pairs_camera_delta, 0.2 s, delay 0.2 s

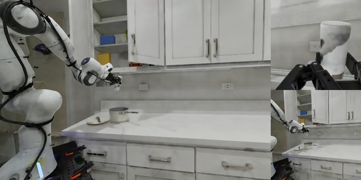R -155 -61 961, 46 36 81, -87 0 50, 45. Camera 342, -2 -100 -4

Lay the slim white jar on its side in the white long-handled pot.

position x=-11 y=+74 z=+18 rotation rx=-10.4 ry=+0.2 rz=+5.5 grip=-40
